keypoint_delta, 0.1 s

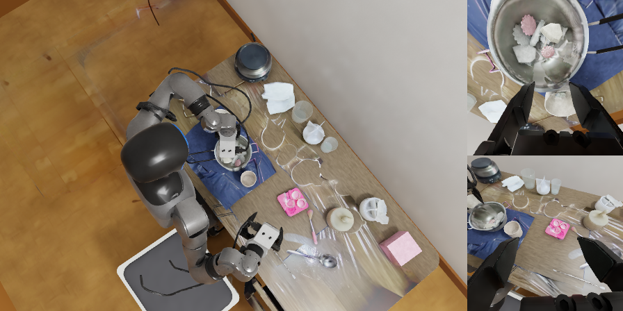R 101 977 2, 41 58 70, 85 3 -52, 82. L -21 1089 292, -1 100 -1, -100 -1 3, 49. Camera 1182, 0 98 21, 100 0 0

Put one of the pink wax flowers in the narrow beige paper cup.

R500500500500500500500500500 L504499492501500494501499505
